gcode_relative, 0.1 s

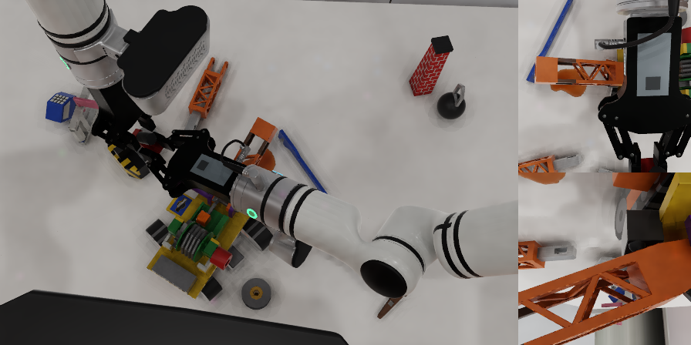R 391 83 127, 53 79 -31, -83 55 -2, 17. L 398 98 162, -2 -5 -100, -82 57 -1, 24. Camera 97 -34 756, 38 -2 -93, -4 -100 0

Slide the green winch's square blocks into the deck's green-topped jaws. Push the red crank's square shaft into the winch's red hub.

T1 G91 G1 X-4.2 Y-24.3 Z1.6 A-2.5 B-3.6 C1.8 S2.0
T2 G91 G1 X-2.2 Y-2.3 Z6.5 A0.1 B0.0 C-3.4 S24.3
